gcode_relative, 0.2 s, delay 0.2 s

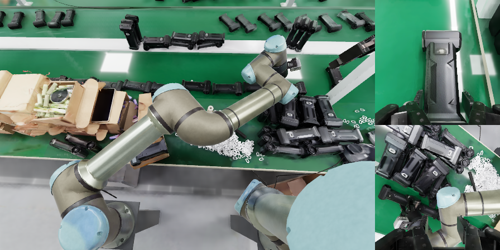R 473 -396 376, 18 26 -95, -51 85 13, 46. L 667 -426 4, 0 -47 -88, -100 0 0, 60. Camera 69 7 766, 43 6 -90, 6 -100 -3

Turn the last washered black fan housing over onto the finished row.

T1 G91 G1 X0.0 Y0.0 Z0.0 A0.0 B0.0 C0.0 S46.1
T2 G91 G1 X0.4 Y8.7 Z39.2 A0.0 B0.0 C0.0 S60.2
